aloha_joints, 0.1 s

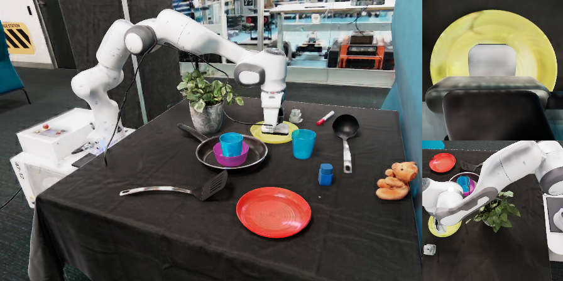R joints 3 42 6 -79 -1 121 42, 724 109 41, -1 4 -100, 22 -98 -4, 42. Camera 1007 -916 533, -42 78 -46, 90 44 -7
[0.059, 0.729, 0.106, -1.373, -0.019, 2.117, 0.735, 0.52]

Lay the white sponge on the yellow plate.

[0.078, 0.759, 0.089, -1.348, -0.057, 2.120, 0.742, 0.34]
